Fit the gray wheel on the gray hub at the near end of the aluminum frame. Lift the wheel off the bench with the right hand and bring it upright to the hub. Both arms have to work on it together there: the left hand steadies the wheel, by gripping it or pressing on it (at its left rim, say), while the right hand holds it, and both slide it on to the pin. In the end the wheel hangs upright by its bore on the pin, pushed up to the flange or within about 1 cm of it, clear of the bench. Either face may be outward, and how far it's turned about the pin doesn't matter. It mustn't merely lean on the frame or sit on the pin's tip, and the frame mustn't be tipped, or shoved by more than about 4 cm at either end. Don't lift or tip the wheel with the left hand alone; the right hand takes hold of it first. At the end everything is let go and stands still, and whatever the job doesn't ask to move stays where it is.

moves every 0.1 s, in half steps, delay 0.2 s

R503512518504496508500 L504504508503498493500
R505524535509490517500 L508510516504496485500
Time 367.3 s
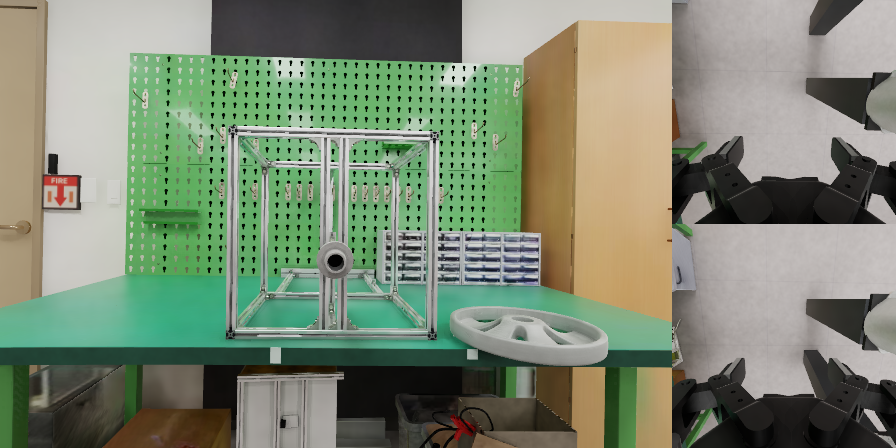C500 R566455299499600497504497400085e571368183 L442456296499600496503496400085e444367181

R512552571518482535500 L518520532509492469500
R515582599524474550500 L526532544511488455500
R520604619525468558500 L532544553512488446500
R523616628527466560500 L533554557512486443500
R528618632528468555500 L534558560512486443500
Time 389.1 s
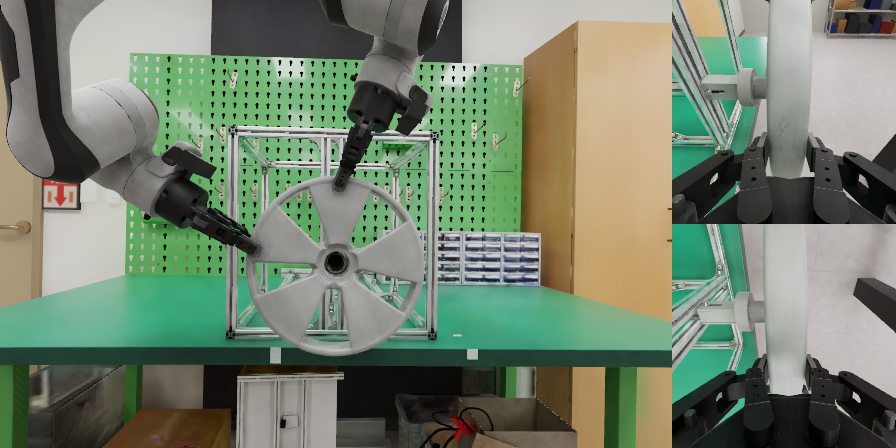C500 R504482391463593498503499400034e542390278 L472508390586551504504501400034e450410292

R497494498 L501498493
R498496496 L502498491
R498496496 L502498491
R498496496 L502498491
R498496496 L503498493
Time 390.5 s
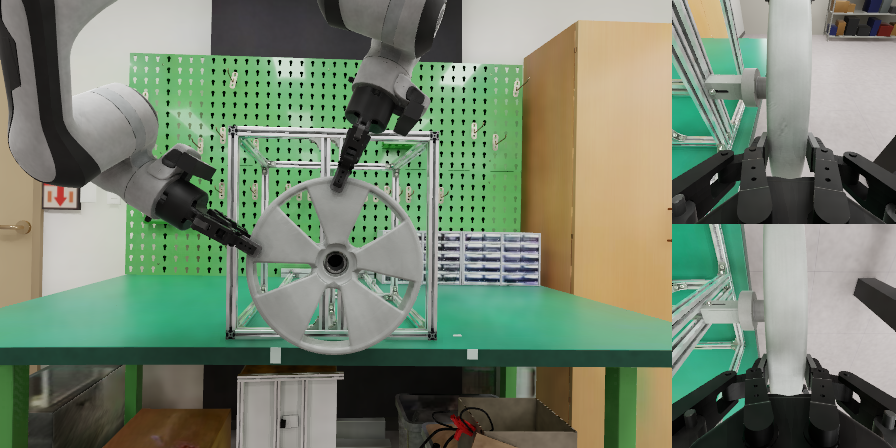C500 R503481392463593498503498400034e542392279 L472508391587550503503500400034e448413293

R498500544 L500500541
R497500539 L500500536
R498500534 L499500530
R500500526 L501500521
R499500520 L500500516
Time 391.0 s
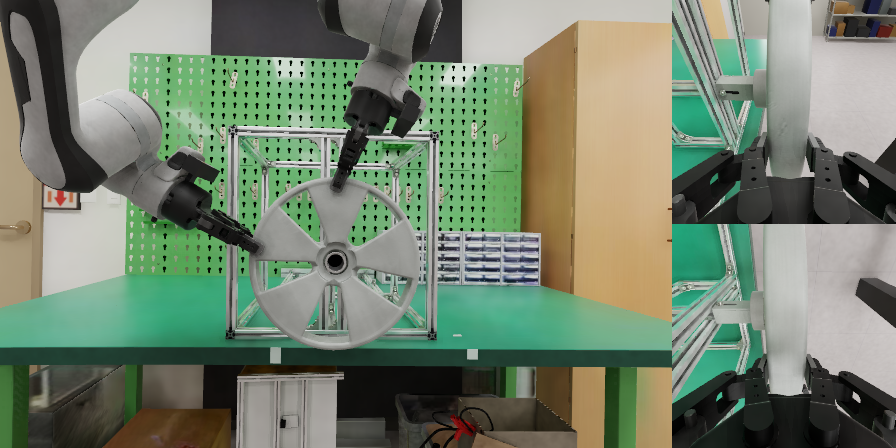C500 R503482397463593497502498400034e542396282 L472508396587550503503500400034e447417294

R499500514 L501498511
R500500513 L501498508
R501500511 L501498508
R501500511 L502498507
R500500510 L502498507
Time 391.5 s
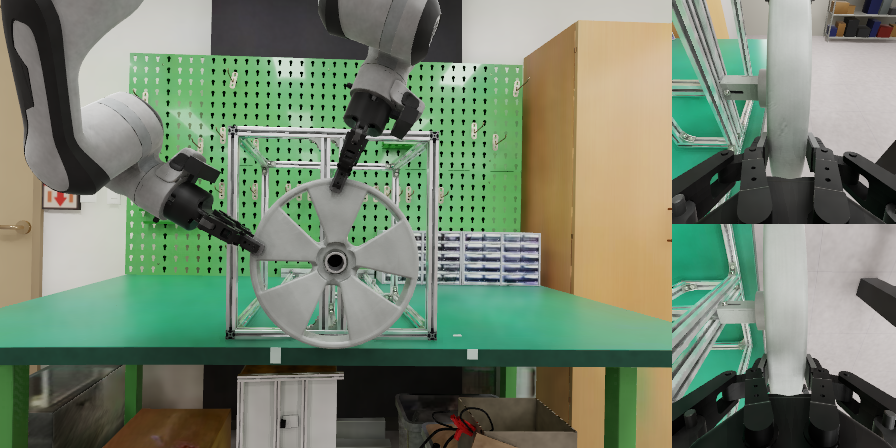C500 R503482398463593497502498400034e542398283 L471508397587550503503500400034e446418295

R500500510 L501500506
R499500507 L501500506
R499500507 L501500506
R499500507 L501500506
R499500507503502500540 L502500504500500500540
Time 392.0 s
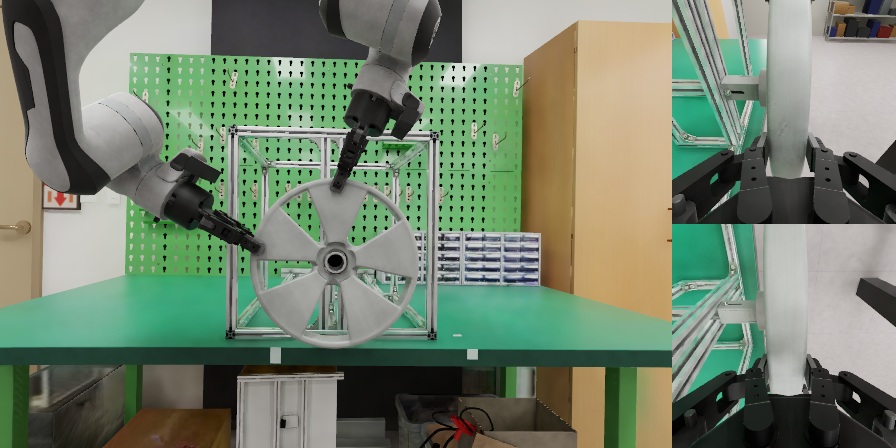C500 R503482398463593497502498400034e543398284 L472508397587550502503500400034e446419295

R499500507503502500540 L502500504500500500540
R499500507503502500540 L502500504500500500540
R502504501503498500540 L499500504502500501540
R506516492500494500529 L494502501500500503530
R509520489498494499517 L490504500500500503517
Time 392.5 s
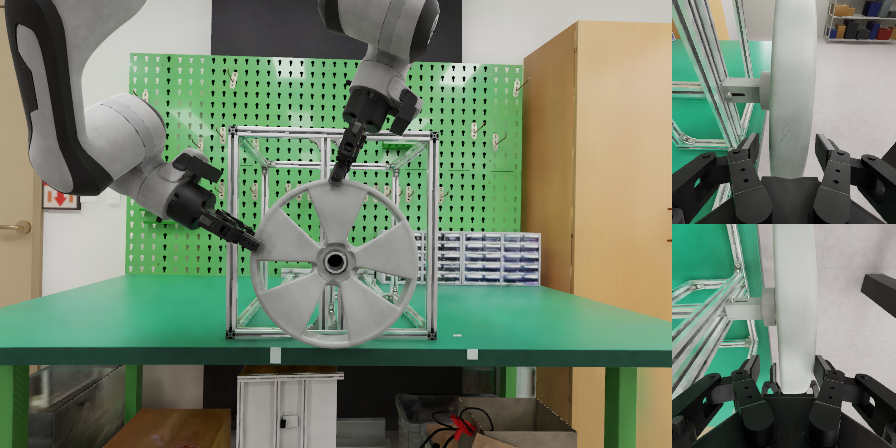C500 R502479401462593500499500400068e543398284 L473507398587549502503499400068e446419295

R507520488498494499505 L490504500
R506514489 L491504498
R503506490 L491504498
R502500491 L493502499
R501496493 L496502499
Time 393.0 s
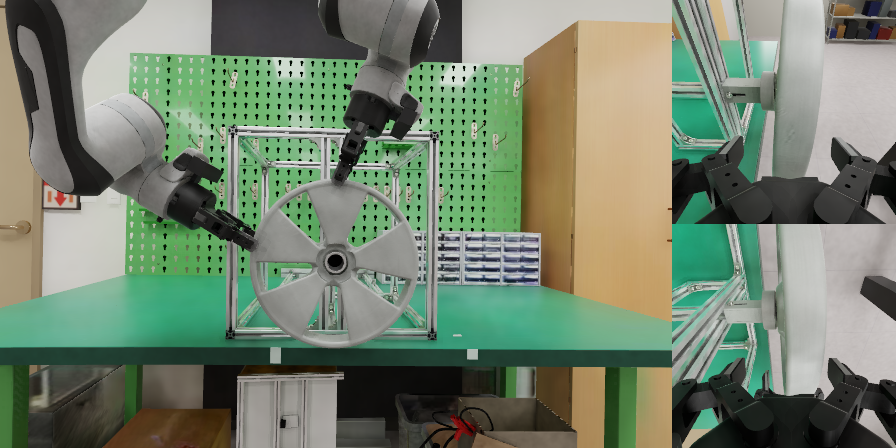C500 R502482400463593499501499400084e543399284 L472508398587549503503499400085e446419295

R499494494
R501494496
R501494496
R501494496
R499494494
R505478494 L487494497
R513466493 L473486496
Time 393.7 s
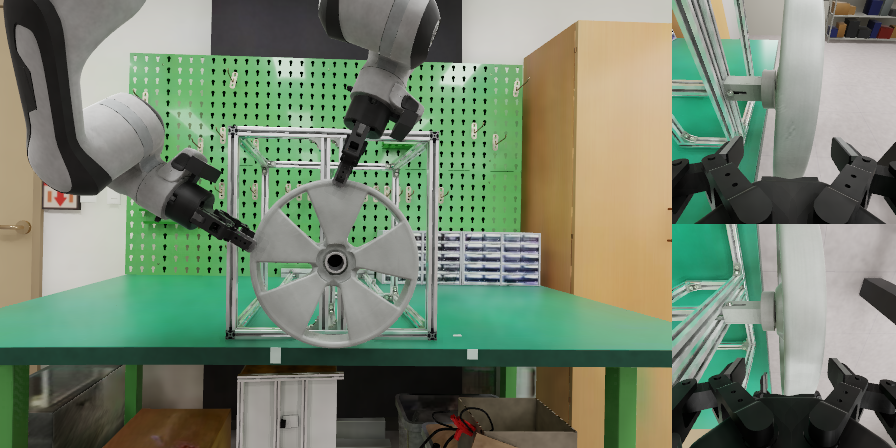C500 R503482400463593499502499400084e543398284 L472508398587550503504499400085e446419295

R524436489 L442468489
R539412483 L417450482
R546408478 L410440474
R550412473 L415436468
R541434474 L437442467
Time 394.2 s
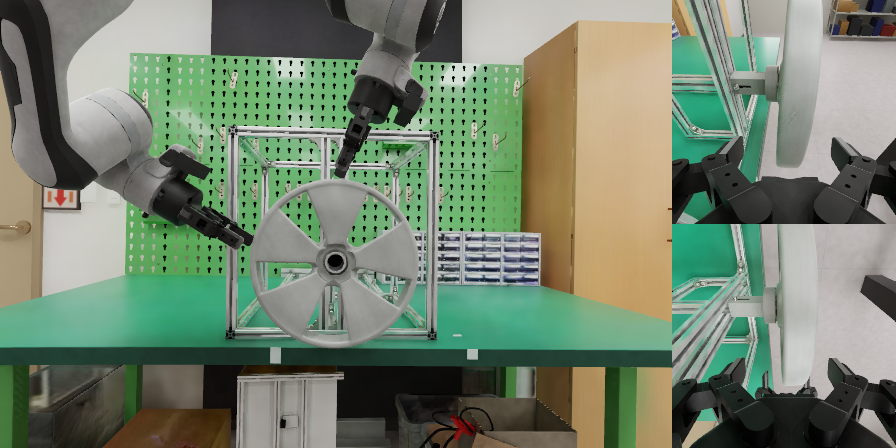C500 R505471399461592500502501400084e544394282 L462505398586551504505499400085e443419295

R534456476497500495500 L458452469
R522482482497500495500 L483468473
R517498488495500493500 L497478475
R513508490495500493500 L504484475
R512508494495500493500 L506486477
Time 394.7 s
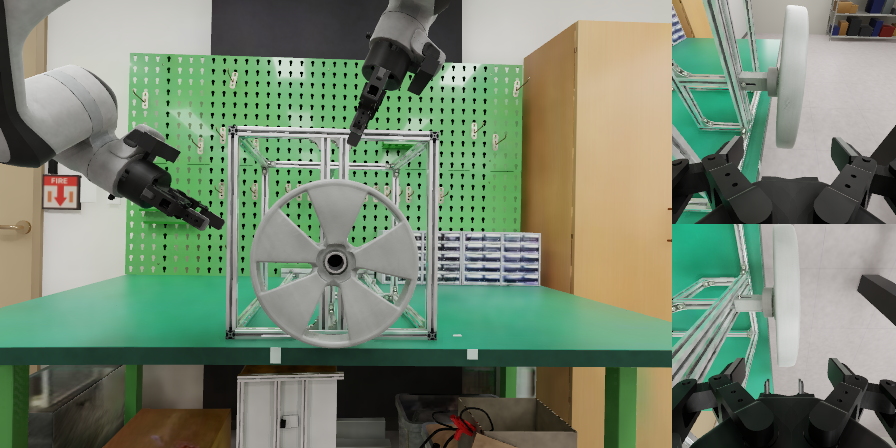C500 R509461396460592500502501400084e547388278 L453499397586551504505500400085e439416294

R511506496497500495500 L506486477
R511504496497500495500 L506486477
R508504499 L503486480
R507502501 L505488484
R503500502 L504490488
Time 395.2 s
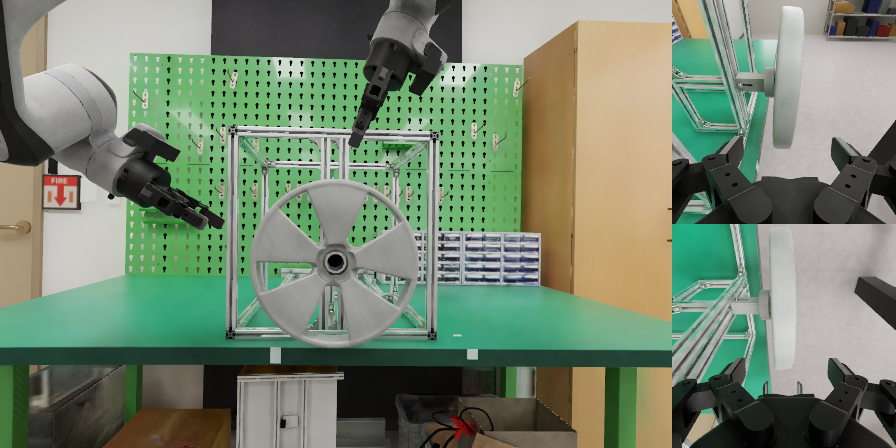C500 R510462395462592499503500400084e548388278 L453499395586551502503499400085e439415294

R502500504 L505496494
R499500504
R499498504 L500504503
R498498503 L499506504
R498500503 L498504506
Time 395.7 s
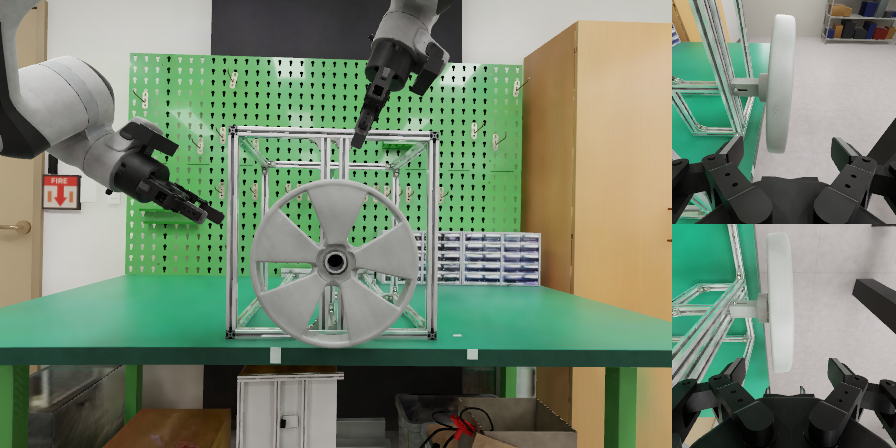C500 R511462395462593498502499400084e548388278 L454497393587550502503499400085e439412293

R498500503 L497504507
R499502504 L497504507
R499502504 L498504506
R499504504 L498502506
R500504503 L499502504
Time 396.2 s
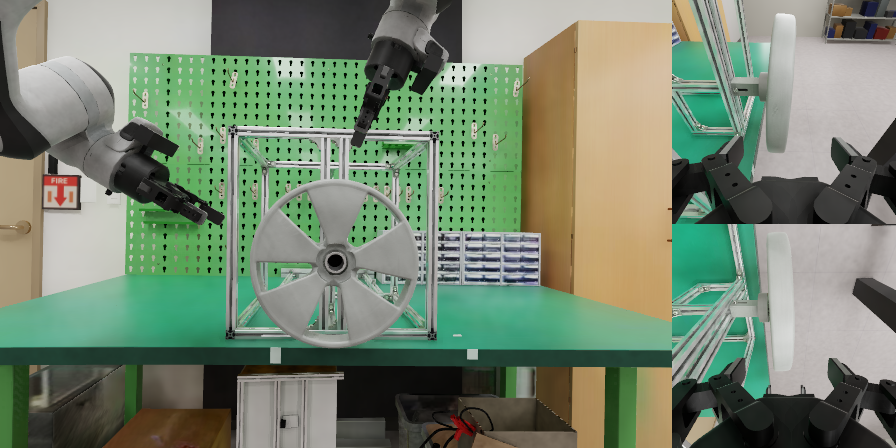C500 R511461395462593499502499400084e548388278 L453497393587550502503499400085e439412293

R500504503 L499502504
R500504503 L499502504
R500504503 L500502503
L500502503
L500502503
L499502504
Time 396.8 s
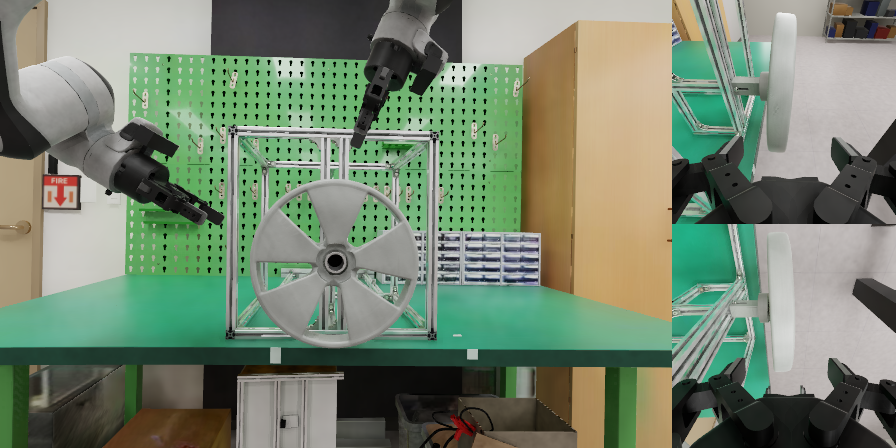C500 R511462395462593498502499400084e547388278 L453497393587550503503499400085e439412293

L499502504
L499502504
L499504502
L499504502
L499504502
hold
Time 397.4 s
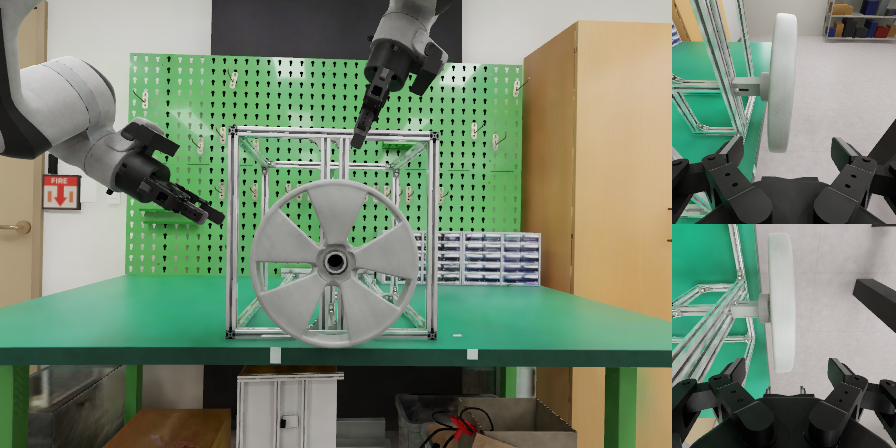C500 R511462396463593498502499400084e547388278 L453497394586550502503500400085e439413293

hold
hold
L497496500
hold
hold
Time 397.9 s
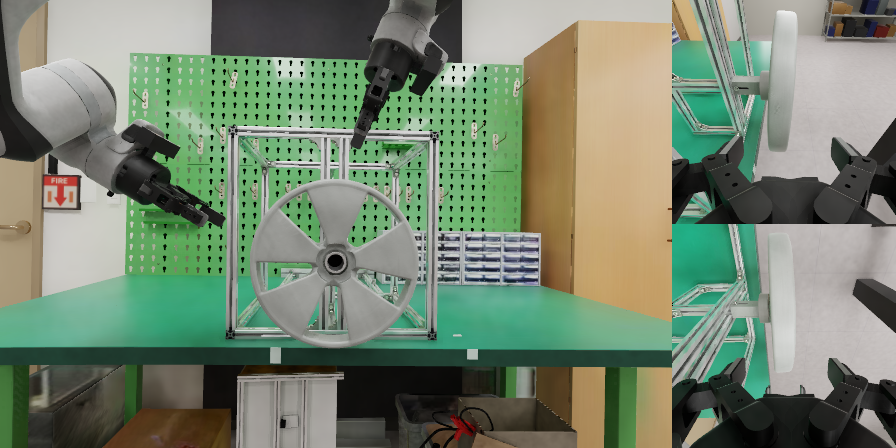C500 R511462396463593498502499400084e547388278 L453498394586550502503500400085e439413293

hold
hold
hold
hold
hold
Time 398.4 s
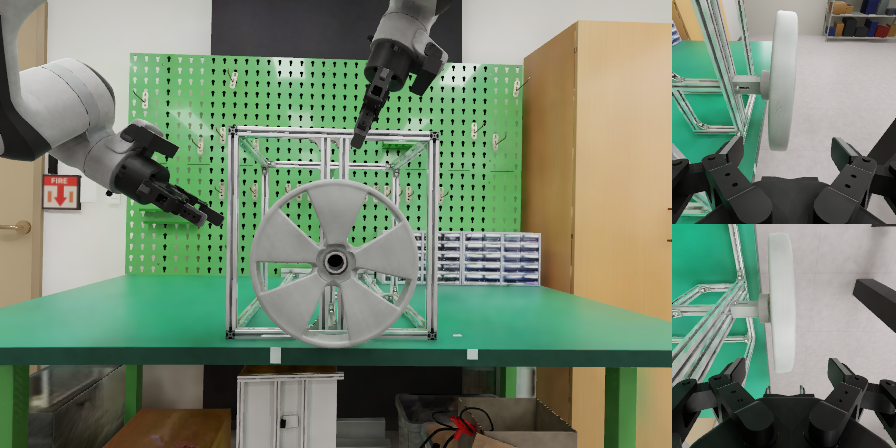C500 R511462396463593499502499400084e547388278 L453498394586550503503500400085e439413293

hold
hold
hold
hold
hold
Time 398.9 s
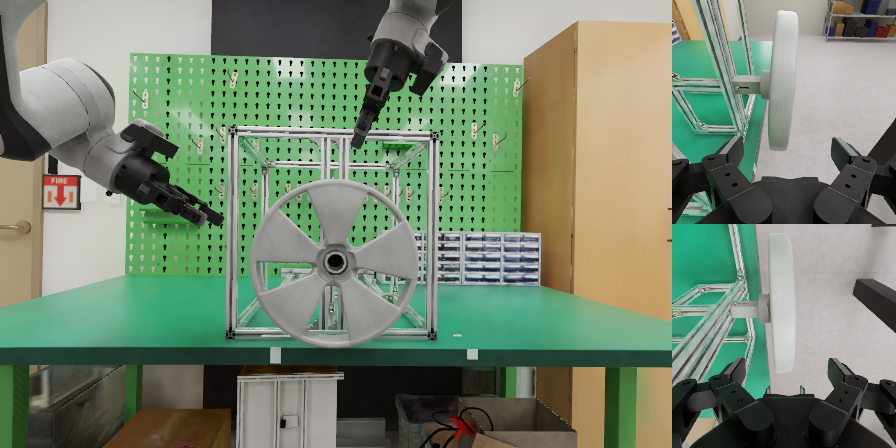C500 R511462396463593499502499400084e547388278 L453498394586550503503500400085e439413293

hold
hold
hold
hold
hold
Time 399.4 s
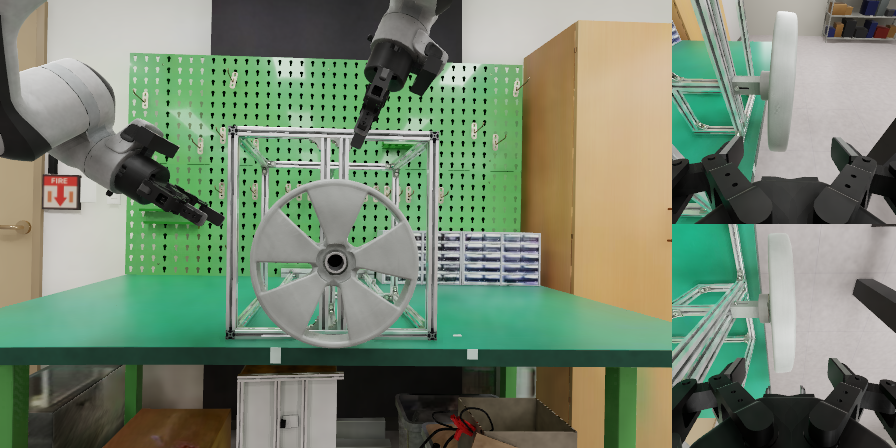C500 R511462396463593499502499400084e547388278 L453498394586550502503499400085e439413293

done
